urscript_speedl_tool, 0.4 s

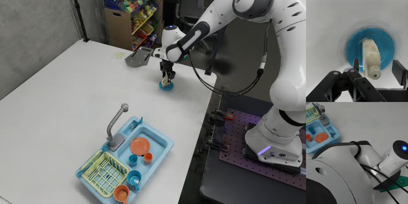R 89 813 887, 0 100 -4, 50 -4 -86, 56. Camera 884, 0 76 65, 100 0 0

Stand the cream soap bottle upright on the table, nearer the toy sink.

speedl(in_tool([0.001, 0.000, 0.001, 0.00, 0.00, 0.01]), a=5)
rq_move(91)
